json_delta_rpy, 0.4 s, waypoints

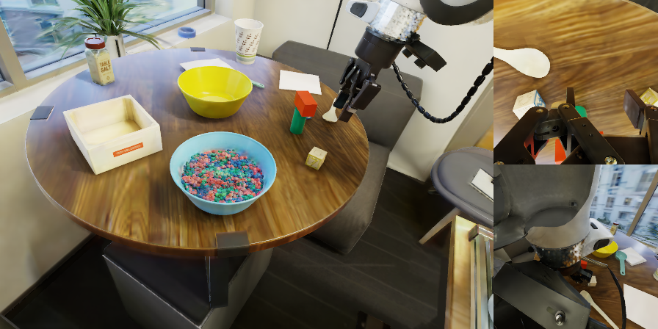R 499 -82 74, 15 15 -98, -49 87 6, 53. Camera 412 518 396, 33 -67 -67, -85 -52 10

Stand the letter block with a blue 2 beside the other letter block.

{"arm": {"position": {"x": 66.6, "y": -50.8, "z": 4.6}, "rotation": {"roll": 2.2, "pitch": -9.0, "yaw": 20.7}, "grip": 0.62}}
